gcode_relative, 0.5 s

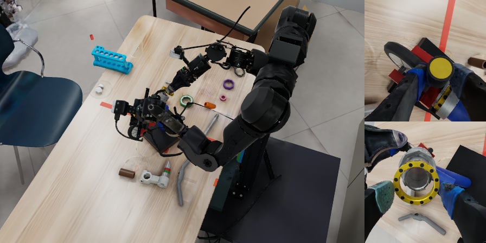R 324 4 222, 56 63 -53, 17 -72 -67, 45. L 398 114 172, 48 -28 -83, 17 -90 41, 22. Camera -20 739 1240, 21 -52 -83, -93 -38 0

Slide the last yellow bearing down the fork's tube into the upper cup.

T1 G91 G1 X0.8 Y3.2 Z-3.6 A-0.1 B0.0 C0.0 S0.0
T2 G91 G1 X-2.1 Y-1.5 Z1.3 A0.4 B0.1 C0.5 S0.0
